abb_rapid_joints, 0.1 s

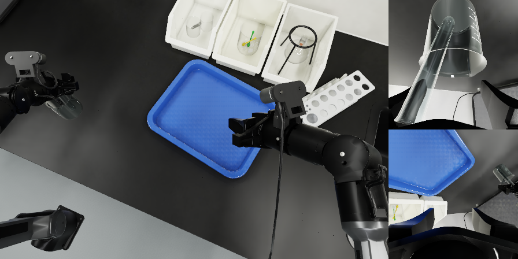R joints 21 98 -89 41 58 -27, 358 -44 250, 30 69 -66, -64 66 39, 57. L joints 28 87 -47 -1 16 2, 339 483 115, 65 30 -70, -43 90 -1, 86. Camera 125 -30 766, 32 14 -94, 37 -93 -1
T_ROB_R: MoveAbsJ [20.7,98.1,-88.9,41.0,57.9,-27.2], vmax, fine, tool0;
T_ROB_R: g_MoveTo 56.6;
T_ROB_L: MoveAbsJ [27.7,86.6,-46.8,-0.7,16.2,1.6], vmax, fine, tool0;
T_ROB_L: g_MoveTo 85.6;

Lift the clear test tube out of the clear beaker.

T_ROB_R: g_MoveTo 55.9;
T_ROB_L: MoveAbsJ [28.1,86.1,-46.7,-2.0,15.3,3.8], vmax, fine, tool0;
